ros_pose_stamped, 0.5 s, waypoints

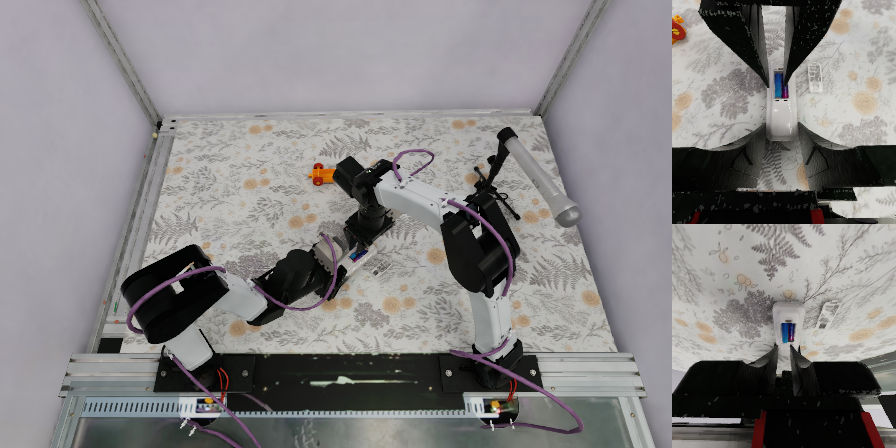R 281 -28 53, 3 2 -100, -74 -67 -4, 17. L 234 17 19, 59 -68 -44, -75 -66 1, 46. Camera -179 -5 954, 50 3 -86, 0 -100 -3
right_pose: {position: {x: 0.2812, y: -0.0282, z: 0.0533}, orientation: {x: -0.913, y: 0.407, z: -0.010, w: 0.018}}
right_gripper: {position: 0.0174}
left_pose: {position: {x: 0.2345, y: 0.0167, z: 0.0188}, orientation: {x: 0.774, y: -0.350, z: 0.479, w: 0.221}}
left_gripper: {position: 0.0461}

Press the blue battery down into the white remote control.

right_pose: {position: {x: 0.2797, y: -0.0267, z: 0.0533}, orientation: {x: -0.914, y: 0.405, z: -0.010, w: 0.018}}
right_gripper: {position: 0.0000}
left_pose: {position: {x: 0.2230, y: 0.0310, z: -0.0047}, orientation: {x: 0.796, y: -0.361, z: 0.442, w: 0.200}}
left_gripper: {position: 0.0011}
